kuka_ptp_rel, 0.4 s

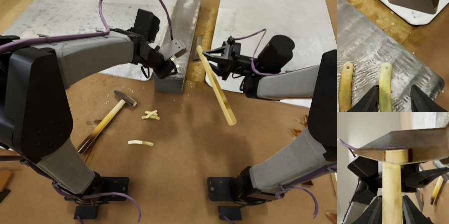R joints -8 108 47 62 -81 95, 393 -121 211, 30 95 0, -8 3 -100, 19. L joints -22 112 80 -25 24 32, 420 -15 121, 30 -57 -77, -88 -48 1, 32. Camera 50 -2 562, 39 0 -92, 0 -100 0

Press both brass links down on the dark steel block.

R: PTP_REL {A1 0.00, A2 0.00, A3 -0.01, A4 -0.14, A5 0.00, A6 0.00}
R: GRIP(0.0)
L: PTP_REL {A1 4.19, A2 -3.37, A3 -9.25, A4 13.76, A5 8.24, A6 -1.51}
L: GRIP(36.6)
